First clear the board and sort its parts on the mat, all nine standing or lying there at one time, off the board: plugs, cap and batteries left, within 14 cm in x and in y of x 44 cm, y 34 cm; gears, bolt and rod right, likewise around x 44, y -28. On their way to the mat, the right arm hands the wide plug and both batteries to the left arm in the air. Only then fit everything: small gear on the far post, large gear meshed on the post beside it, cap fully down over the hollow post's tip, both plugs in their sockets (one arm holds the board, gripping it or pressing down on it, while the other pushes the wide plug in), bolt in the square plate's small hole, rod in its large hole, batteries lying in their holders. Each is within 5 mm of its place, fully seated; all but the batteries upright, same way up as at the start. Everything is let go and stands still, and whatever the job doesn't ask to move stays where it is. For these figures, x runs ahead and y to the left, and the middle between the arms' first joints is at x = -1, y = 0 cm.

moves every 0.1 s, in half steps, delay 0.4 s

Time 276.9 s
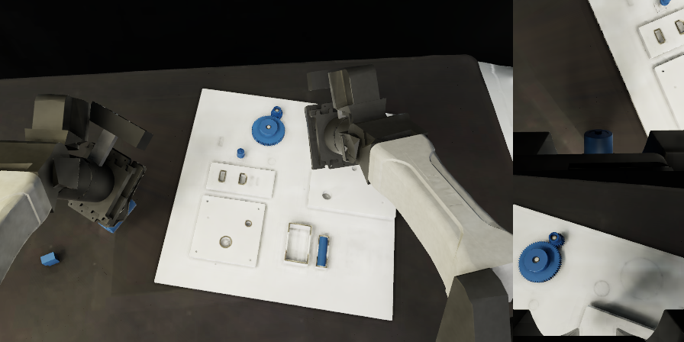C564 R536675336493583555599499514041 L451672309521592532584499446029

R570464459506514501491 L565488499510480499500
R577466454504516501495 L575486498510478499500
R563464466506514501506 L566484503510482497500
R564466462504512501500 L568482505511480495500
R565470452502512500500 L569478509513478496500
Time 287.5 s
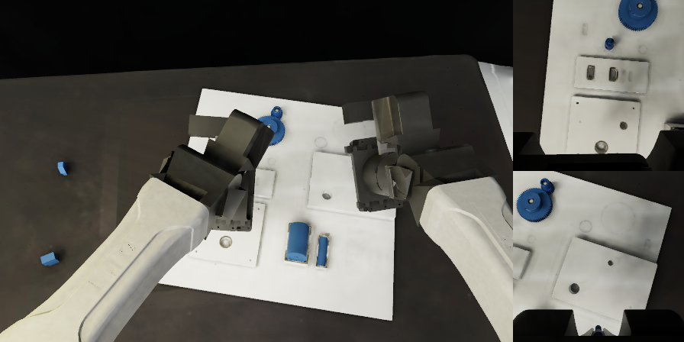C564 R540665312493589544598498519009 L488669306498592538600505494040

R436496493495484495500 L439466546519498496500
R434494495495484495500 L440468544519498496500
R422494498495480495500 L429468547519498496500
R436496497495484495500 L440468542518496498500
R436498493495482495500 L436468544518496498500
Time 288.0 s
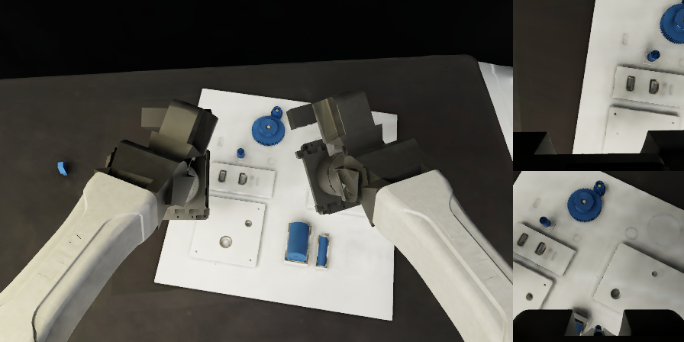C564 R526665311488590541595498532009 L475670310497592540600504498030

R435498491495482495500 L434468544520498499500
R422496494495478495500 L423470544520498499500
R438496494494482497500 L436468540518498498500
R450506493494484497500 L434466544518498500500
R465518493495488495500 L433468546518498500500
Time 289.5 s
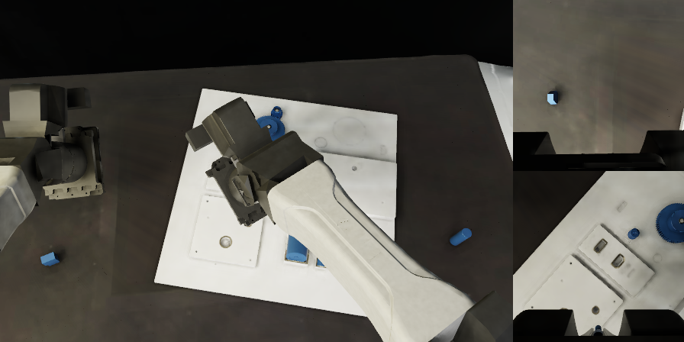C564 R500669308483593533585497553009 L434672321493589546599501512030

R493528505 L449484546514498504500
R491522507 L460484543512498504500
R491518507 L468488542512500504500
R493516507 L474492541512500504500
R493516505 L475498537512500504500
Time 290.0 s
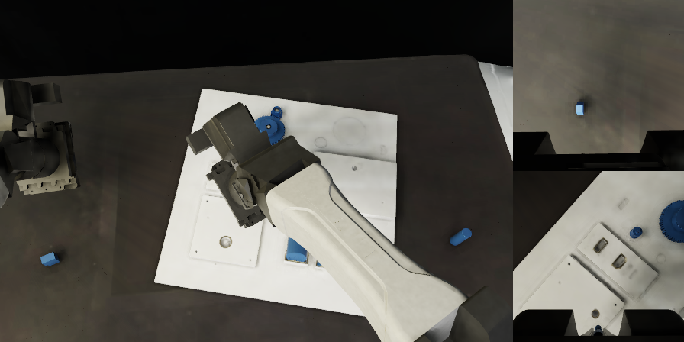C564 R500672308483593532585497553009 L425673324492588547599501514030

R493516505 L475498535512500504500
R496514503 L473502535509500505500
R496510501 L476504531507500505500
L480504528505500505500
L482498526508500503500
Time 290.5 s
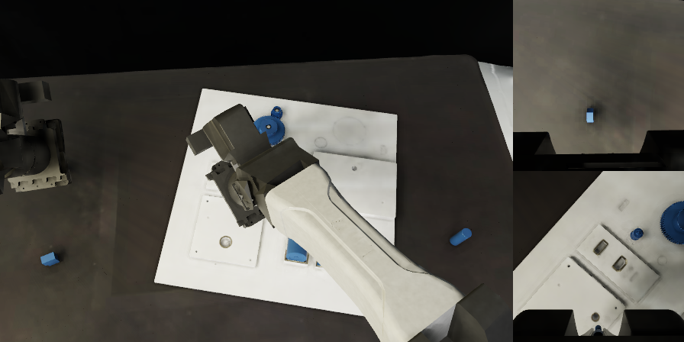C564 R500674309482593533585497553009 L423674326492587549599501515030

L482490526508500503500
L482490526510500503500
L482490526507500505500
L487490524508500503500
L491490519506500503500
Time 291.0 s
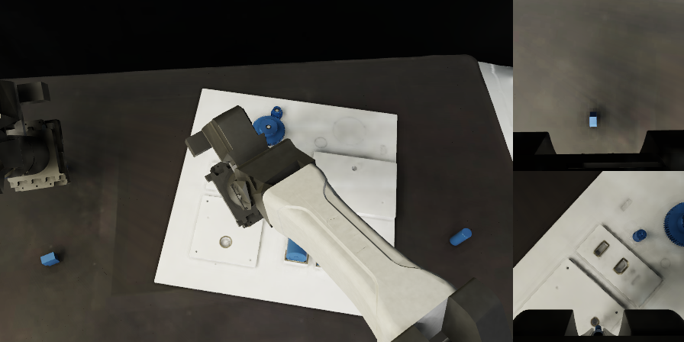C564 R499675309482593533584497554009 L422676327492587549599501514030

L494492511
L497494506
hold
hold
hold
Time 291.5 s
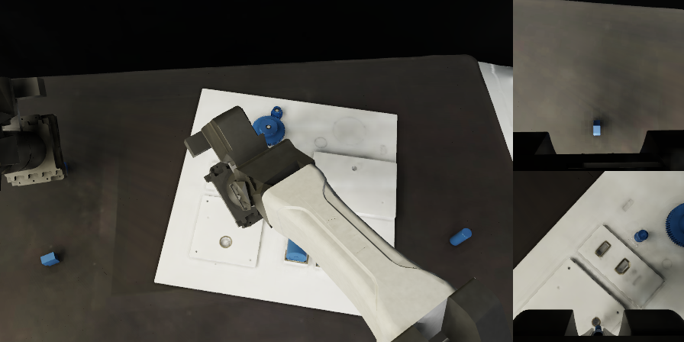C564 R499675309482593532584497554009 L420675329492586551599501514030

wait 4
R500498498 L496500514
R498498498 L494500529
L493506537
R497498496 L495516526
R498498498 L498520502490502499500
L502528486488502498500
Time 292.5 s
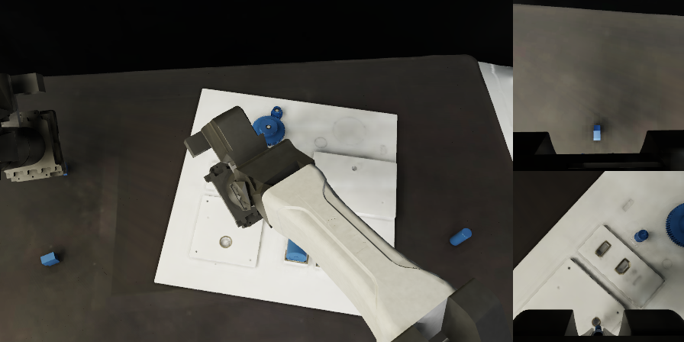C564 R499675309482593532584497554009 L419674334491584554599501514030

L503532476488502498500
L503528476488500498500
L503532476490500499500
L503538476490500499500
L503540476490500499500
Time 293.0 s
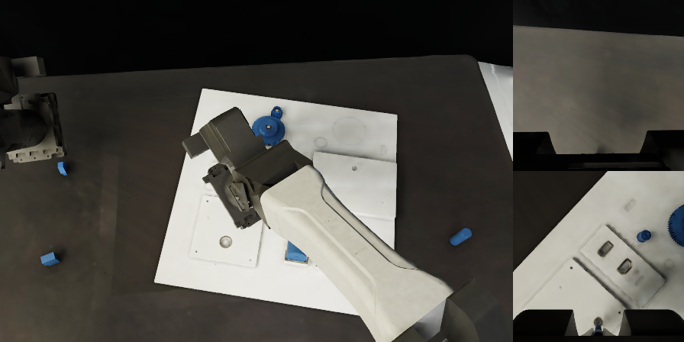C564 R499675308482593532584497555009 L418675340491583556599502514030

L503540478490500499500
L503538480492500499500
L503538480494500499500
L503538480494500499500
L502532482
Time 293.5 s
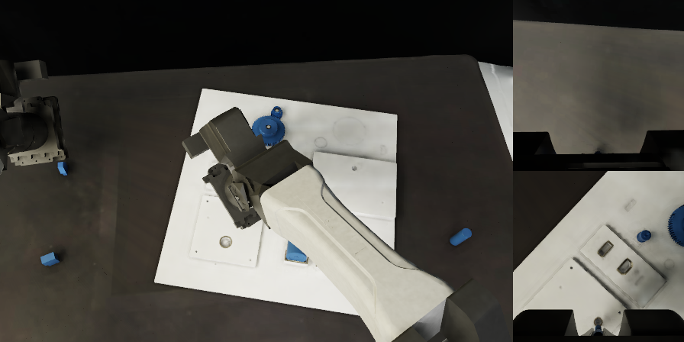C564 R499675308482593532584497555009 L418677339491584554599502514030

L502522486
L502520488
L502520486
L502522484
L502522484
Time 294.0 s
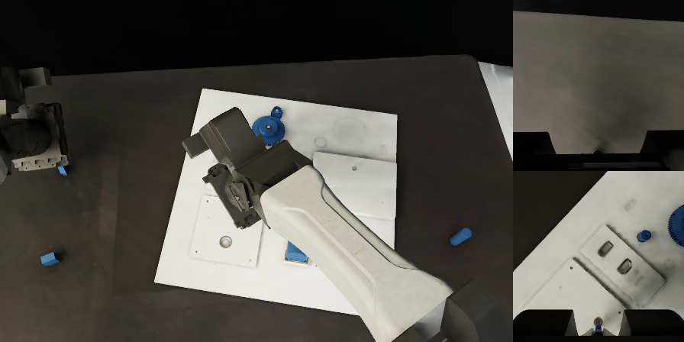C564 R499675308482593532584497555009 L418680338491584554599502514030

L502518484
L501510490
L501502496
hold
hold
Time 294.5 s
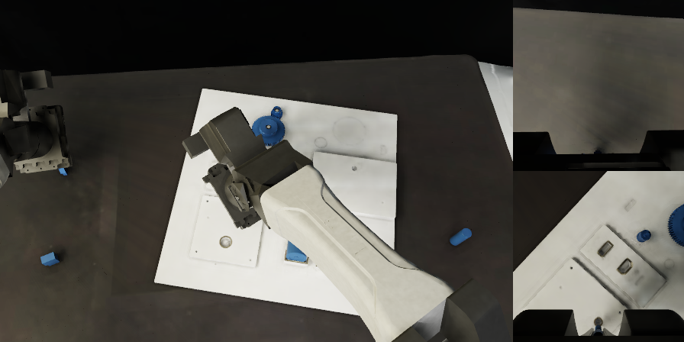C564 R498675308482593532584498554009 L418682337491585552599502514030

hold
R500502500
R502506502
R502508502
R502512502
R502514502
R502518502
R502520502
R502522502
R499518506
R497516508
R497514510
R497514510
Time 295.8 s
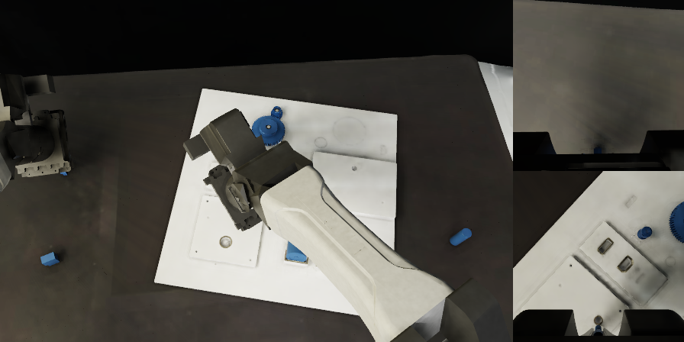C564 R499676308482593531584498554009 L419683336491585551599502514030

R497514510
R497514508
R497510504
R500508502
R502506500
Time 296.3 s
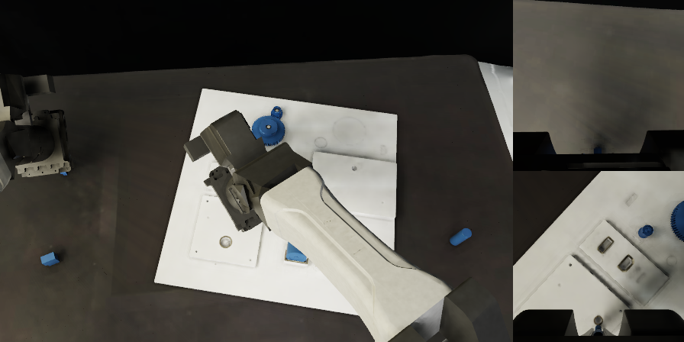C564 R499676308482593532584498554009 L419683336491585551599502514030

R502506498
R503506496
R503506496
R503506496
R503506496
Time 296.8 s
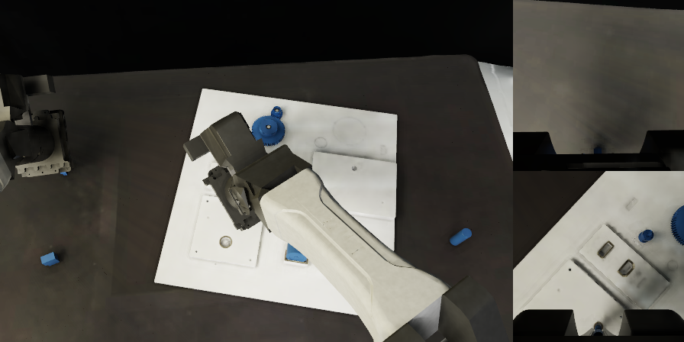C564 R498677309481592533584498554009 L419683336491585551599502514030

R503506496
R503504496
R503504496
R502504498
R502504498
R500504500
R500504500
R500506502
R500508502
R500510502
R500512502
R500514502
R500516500
R500516500
R500512500
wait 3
R500500500
hold
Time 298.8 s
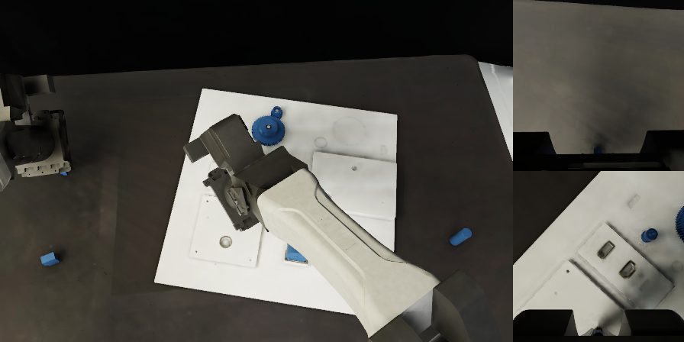C564 R498680309482593532584497554009 L419683336491585551599502514030

R500498500
R500498500500500500516
R500496500500500500516
R500492500502500500512 L500498500500500500470
R500480502 L500500500500500500470
R499454504 L502480500500500500484
R497432506 L504458501500500500494
R514408504506504503500 L533450498500504502494
R527386508509508505500 L561448496497508504494
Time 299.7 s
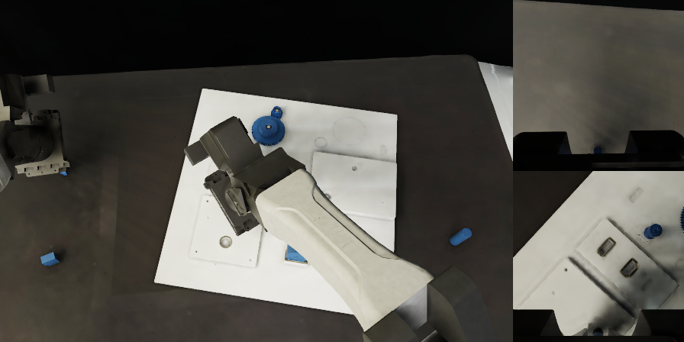C564 R499682308483594531584497554023 L419683336491585552599502514007

R535376507511512506500 L577452494497510506494
R562384504513520508512 L600466493495512507494
R578392506519526509512 L606478490495512507494
R592410504519530509506 L601484487495508507494
R577432500515526506500 L571490485493502505494
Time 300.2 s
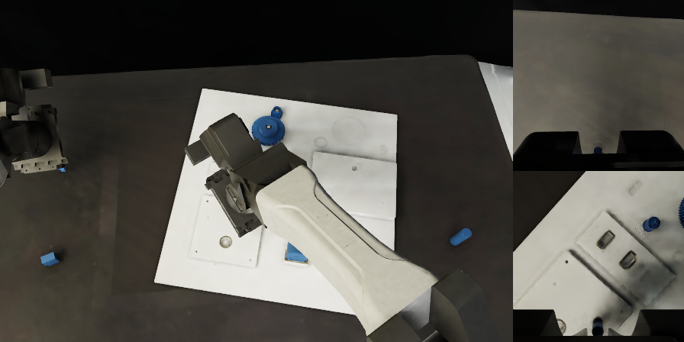C564 R501678306486595527584497554023 L422677336491584553599503511007

R572444506517526506500 L569496481491502507494
R574446508519528507500 L572500477491502507494
R584442507522530505500 L584496479491504509494
R568436519526528505500 L577494482493504507494
R570436523527528506500 L581492485493504507494
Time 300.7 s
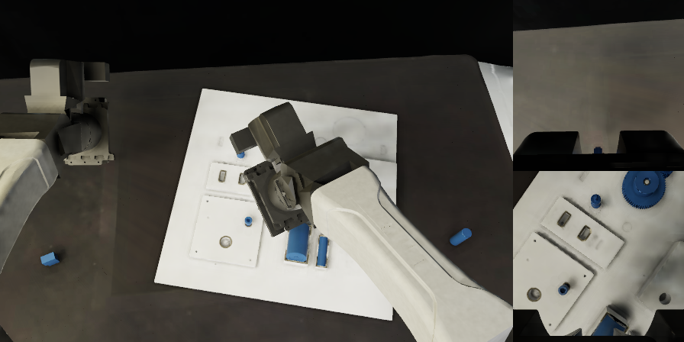C564 R516671304489595529591498542035 L441673337493583555600507501007

R572440520527528506500 L578488488495502507494
R587444514526530505500 L584488491495502509494
R573444516526526505500 L572498489495502507494
R572444518526526503500 L575510484491504509494
R572444518526526503500 L573524480487504510494
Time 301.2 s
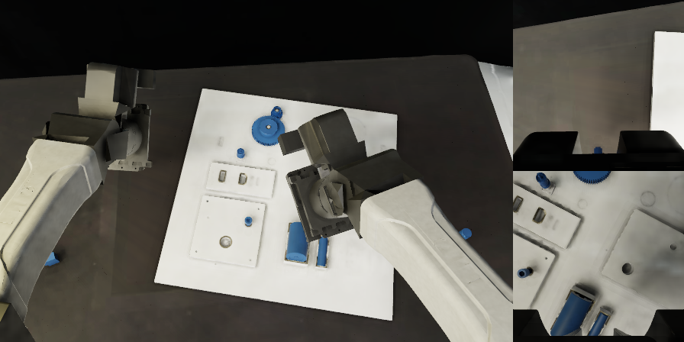C564 R531670301494595531596497528035 L455672334493584554599512495007

R585446513526530501500 L581524483486504512494
R573448514526526501500 L573530486487504510494
R573448514526526501500 L573540480484504512494
R577448514526526501500 L568546475482502514494
R591448512524528499500 L572544477482502514494
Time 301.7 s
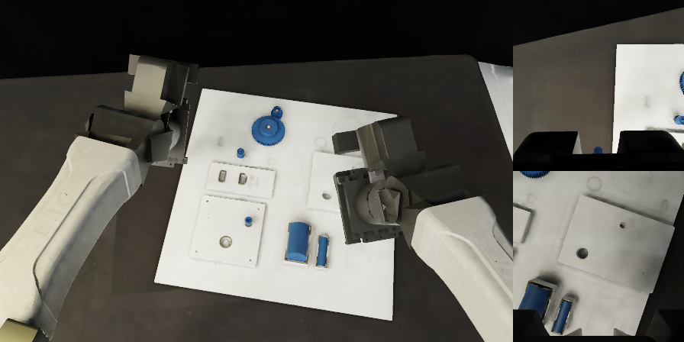C564 R546669299499594533599497512035 L471665335494581559598516489007

R575448514524522499500 L559542478482502512494
R571448512524522499500 L544552476483500510494
R576450508525520497500 L523564477485498510494
R590450506525524497500 L517572480485496510494
R576452508525520497500 L512572483485496510494
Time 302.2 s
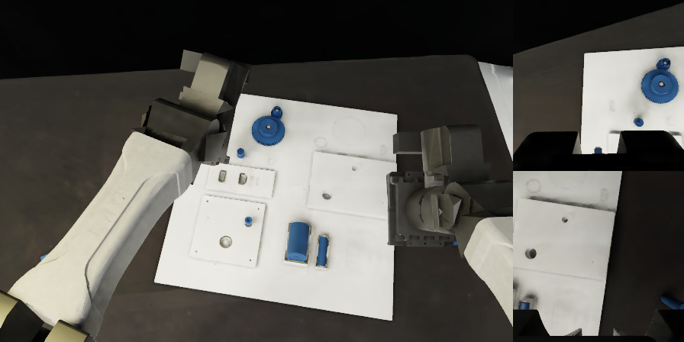C564 R562668298505593535600497494035 L486664334495581559597519483006

R567456511525516497500 L515578482485498510494
R557462512523512497500 L514576484487498508494
R559464512523514497500 L510572485487498506494
R553464513523512497500 L510572487489498507494
R542464516523508497500 L510570489491498505494
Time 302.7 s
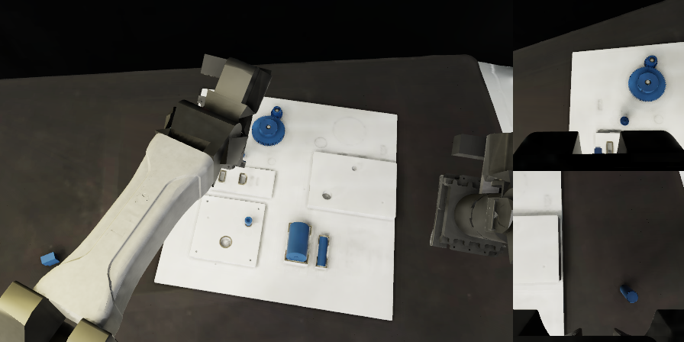C564 R576668296511593536598496479035 L489667333493582557596520483006

R526470518523504497500 L511564493491498505494
R515474520521500497500 L513556494493498505494
R510478519521500497500 L514546498494498503494
R509476521521500497500 L514546498494498503494
R509478521521500497500 L514546498494498503494
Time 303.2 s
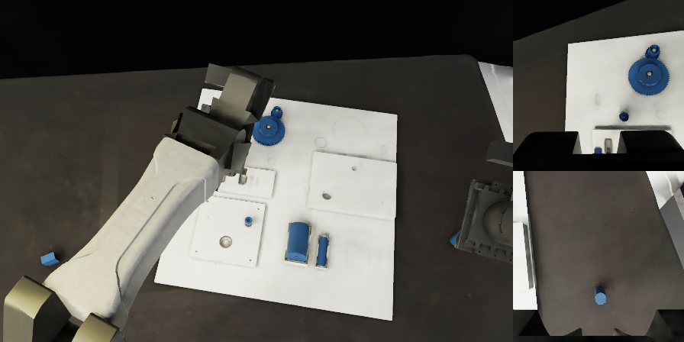C564 R585669294515592536596496471035 L488671331492583555596521482006

R511478524521500497500 L514546498494498503494
R511474524519500496500 L514540498496498503494
R511470524519500496500 L512524500
R511466524519500496500 L508502503
R511468522517500496500 L503488508
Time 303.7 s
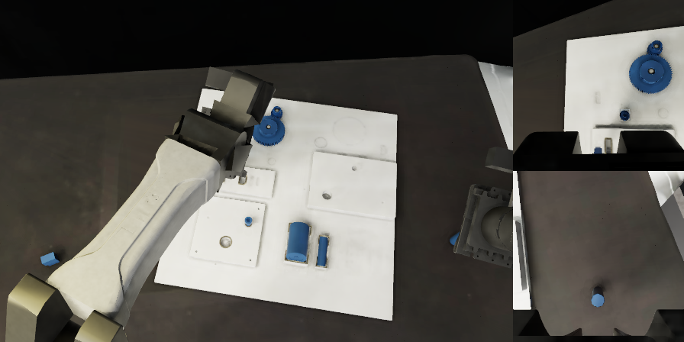C564 R585672294515592537596496471035 L489674331491584554596522482006

R510468519517500496500 L499488508
R510468517517500496500 L499490508
R508470517514500498500 L498496502
R506472513512500498500 L496496501
R503480508508500499500 L496496501
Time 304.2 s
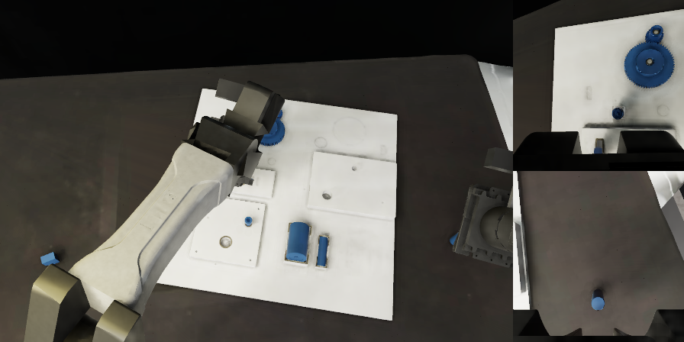C564 R585673294515591538596497471035 L490678330489585552596523482006

R501486506 L496498499
R500494502 L498498500
R500496502
hold
hold
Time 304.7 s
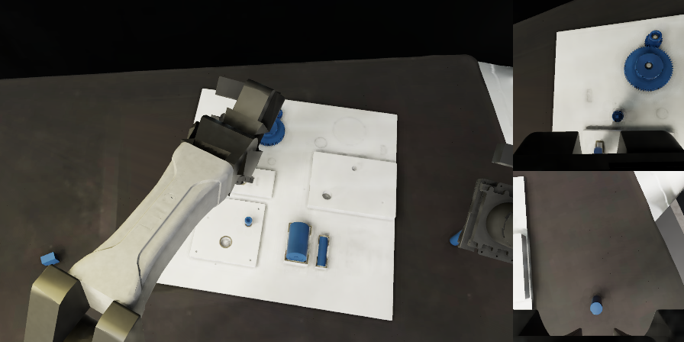C564 R586669297516589544595497470035 L491678331490584553596523483006

hold
hold
hold
hold
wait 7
R504502513
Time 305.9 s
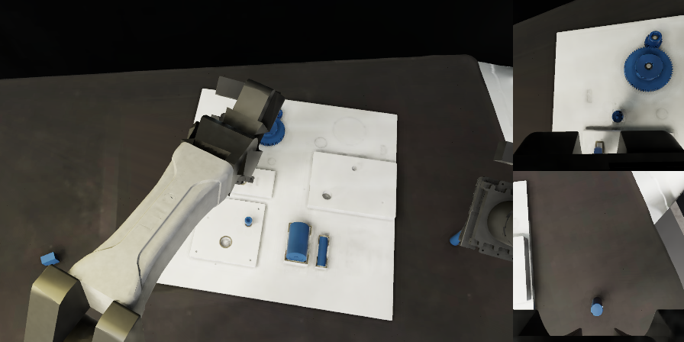C564 R586669297516588544595497470035 L491678331490584553596523483006

R508502529 L498498500
R509512536
R506534529494498501500 L496498499
R501554510492498503500
R499556506494498501500
R499544506
R498550502 L498496502
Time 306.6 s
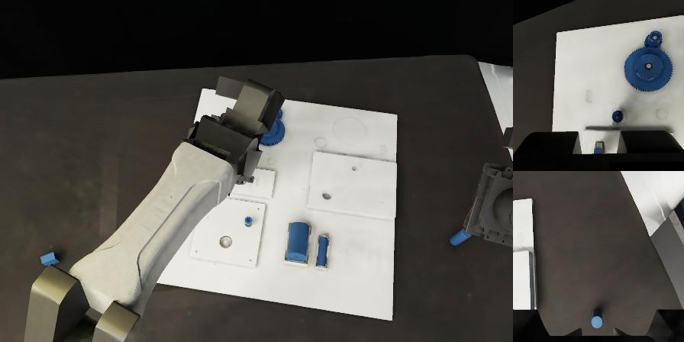C564 R588666302517587547595498470035 L491678331490584553596523483006

R497556496494498501500 L498496502
R497560494492498503500 L498496502
R495560491492498503500 L500496500
R495558491492498503500 L498496502
R493556489492498501500 L500496502
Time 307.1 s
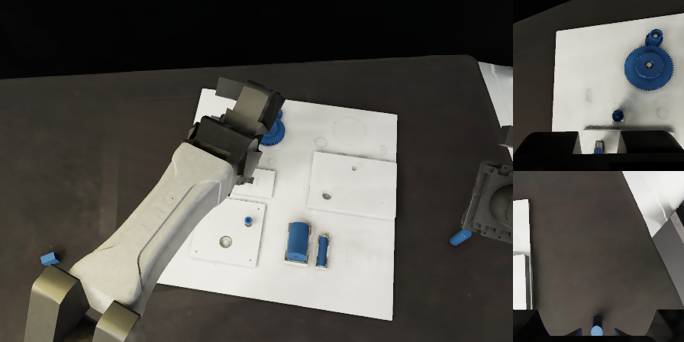C564 R588668304517586547595498470035 L491678331490584553596523483006

R495556489492500501500
R495552489492498501500
R495548489492498503500
R495544489492498503500
R495544489492498501500
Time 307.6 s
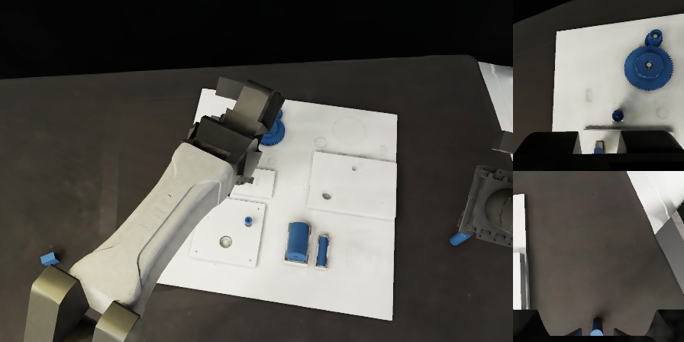C564 R588672304517587547595498470035 L491678331490584553596523482006

R495544489492498503500
R495544489492500503500
R495536489492500501500
R497520494
R498504502
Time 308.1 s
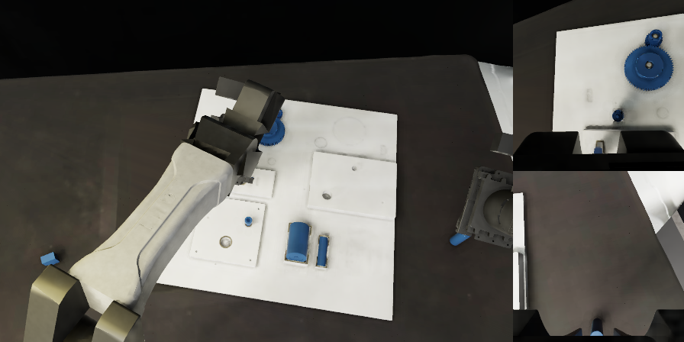C564 R588673304517587547595498470035 L490678331490584553596523482006

R499498504
hold
hold
hold
hold
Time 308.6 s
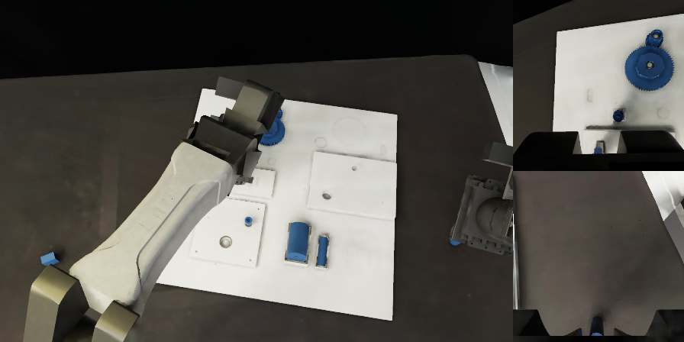C564 R588678302516588544596498470035 L490678331489584553596523482006

L500502500
L500506502
L500510502
L500514502
L500516500
L500520498
L499522496
L497522494
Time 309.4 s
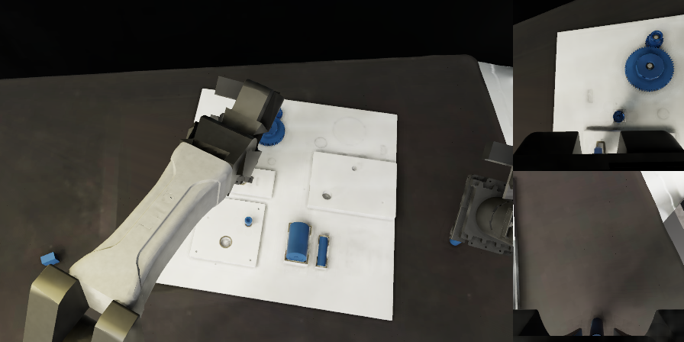C564 R588678302516588544596498470035 L490678331490584554596523483006

L497522492
L497520492
L497518494
L497518494
L497516494
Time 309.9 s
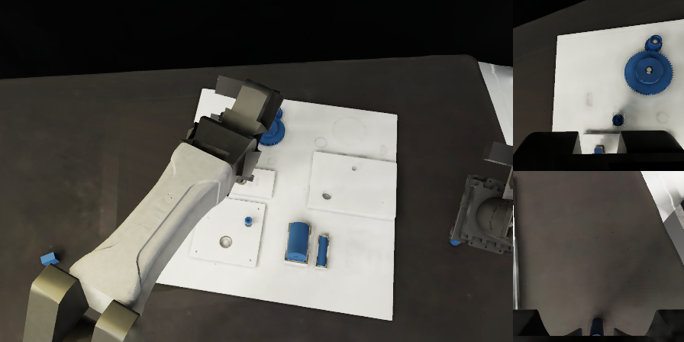C564 R588678302516588544596498470035 L491678332490583554596522483006

L499512494
L500506498
L500504498
L500504498
L500504498
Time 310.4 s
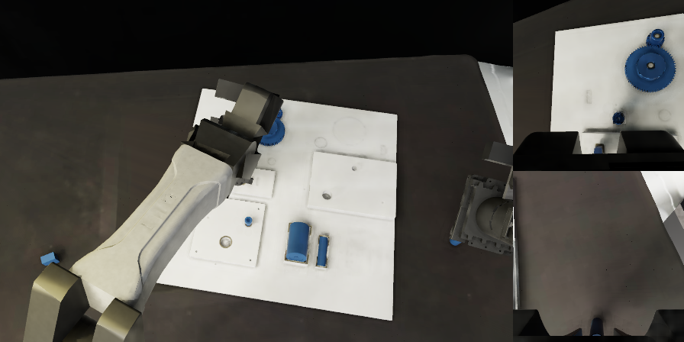C564 R588678302516588544596498470035 L490680331490584554596523483006

L500504498
L500504498
L500504498
L500504498
L500504498
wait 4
L502502498
L504502499
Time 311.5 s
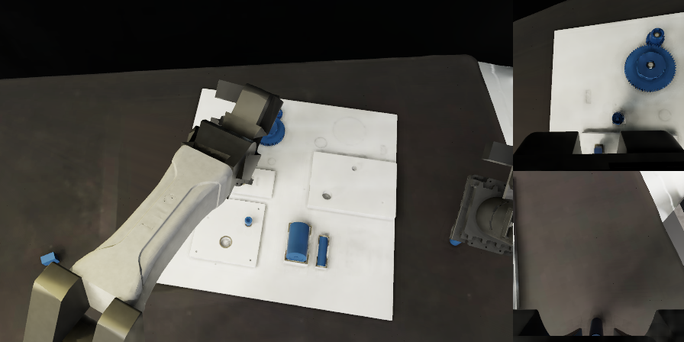C564 R588678302516588544595497470035 L490680331490584554596523482006

L506502499
L508502499
L510502499
L512502500
L512502500
L510504499
L508506501
L508506501
L508508501
L508508501
L508508501
L508508501
L508508501
L506508501
L506510499
L504512497
L503510494
L501510494
L499510492
L497510494
L497510494
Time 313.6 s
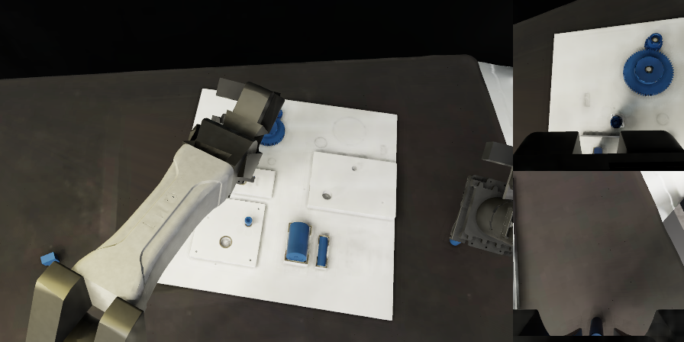C564 R588678302516588544595497470035 L492680332491583555596522483006

L497510494
L497510494
L497504494
L499500496
L499494496
L498490498
L498484498
L498480498
L498474500
L499470504
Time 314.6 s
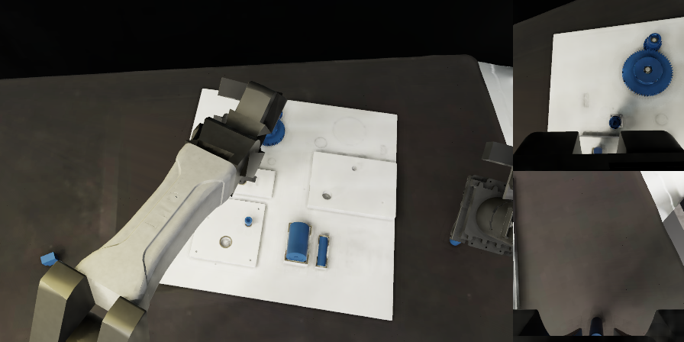C564 R588678302516588544595497470035 L492680332490584554596523483006

L501470508
L501470510504500497494
L500472512507500495494
L502472512507500495494
L502474514507500495494
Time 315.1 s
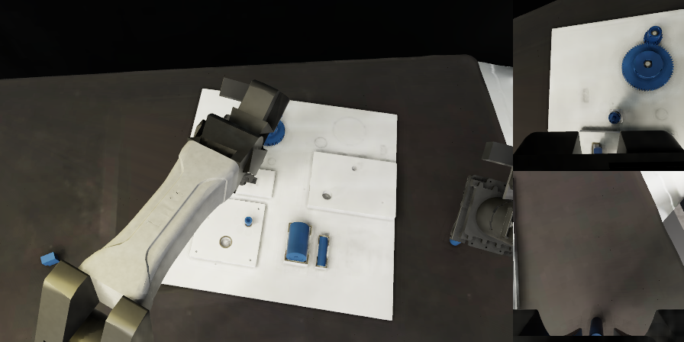C564 R588678302516588544595497470035 L491679331488585551595524482006

L502472514507500495494
L502474514507500495494
L501482510504500497494
L499486506
L499488504
